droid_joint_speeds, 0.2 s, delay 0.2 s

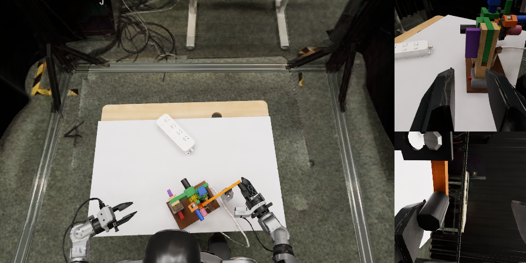R joints 5 -45 7 12 -58 -30 -28, 276 -207 181, 88 47 -12, 10 6 99, 80. L joints 23 56 13 -4 -43 -15 -64, 193 184 218, 47 -85 -25, -88 -48 0, 29. Camera 65 -42 1196, 38 0 -92, -3 -100 -1

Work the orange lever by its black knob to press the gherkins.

[0.39, -0.18, -0.37, -0.82, 0.43, 0.23, 0.51, 0.00, 0.00, 0.00, 0.00, 0.00, 0.00, 0.00, 0.00, 0.64]
